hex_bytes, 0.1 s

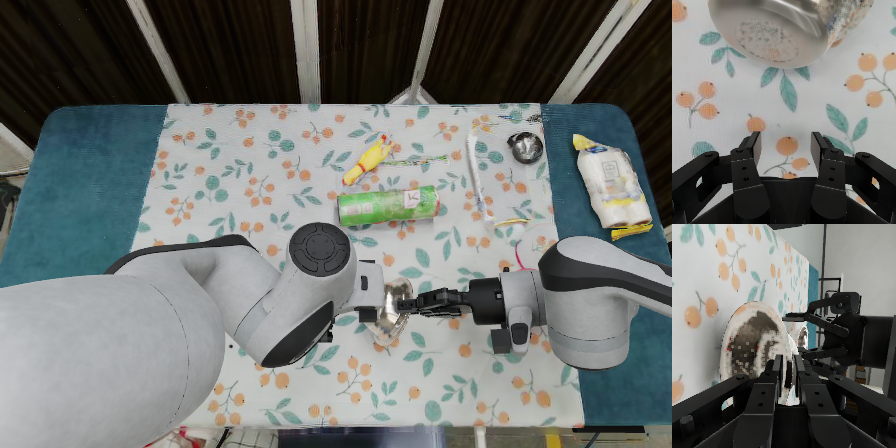R 123 738 165, -94 34 0, -34 -94 0, 10. L -18 779 168, 0 100 0, 0 0 -100, 45. Camera 850, 0 92 40, 100 0 0

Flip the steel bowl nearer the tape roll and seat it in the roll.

80180180780A7F7806FFF8057FF7FE80080080078B
